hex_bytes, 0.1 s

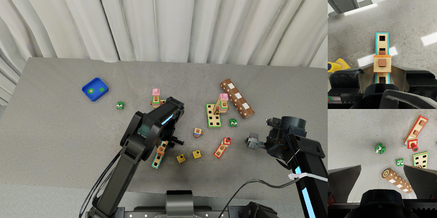R 361 743 195, 8 96 28, -95 -1 31, 79. L -29 899 228, -20 86 -47, -92 1 40, 31. Camera 936, -2 90 43, 100 2 0

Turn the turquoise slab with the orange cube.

8008008008008008000F58228037BF800800800FFF
